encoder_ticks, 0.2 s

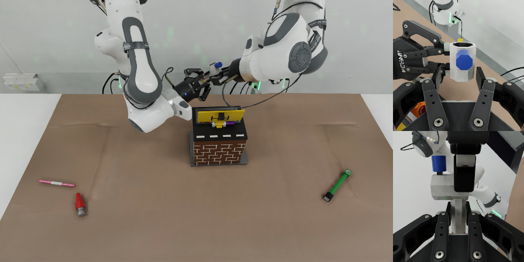R joints 42 18 -25 -112 83 65 -82, 354 17 298, -67 74 7, 45 48 -75, 25. L joints -35 7 9 -95 -44 76 115, 388 43 326, -60 -47 -64, -66 75 7, 56. Camera 1058 -40 876, -60 1 -80, 0 100 1
2523,2253,1760,772,2990,2784,1114,25,1650,2127,2154,968,1547,2918,3352,56

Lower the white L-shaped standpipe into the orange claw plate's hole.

2523,2253,1760,772,2990,2784,1112,0,1642,2099,2150,927,1548,2942,3359,56
